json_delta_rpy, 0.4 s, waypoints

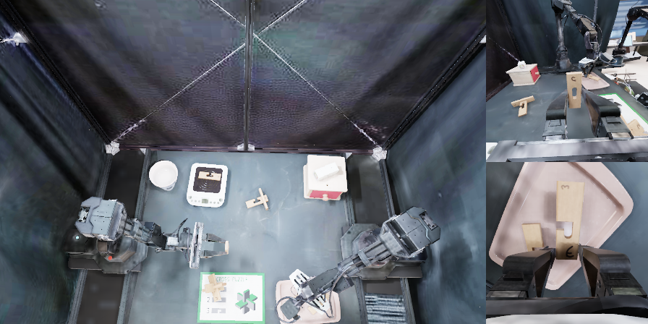R -152 -222 49, -4 -4 -100, 77 64 -5, 28. L -21 67 150, -7 -100 1, -100 7 -1, 28. Camera -222 7 1257, 43 0 -90, 2 -100 1

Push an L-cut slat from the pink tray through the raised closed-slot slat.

{"right": {"position": {"x": 36.5, "y": 44.7, "z": 62.3}, "rotation": {"roll": -12.8, "pitch": 16.1, "yaw": -20.2}, "grip": 0.00}, "left": {"grip": 0.00}}
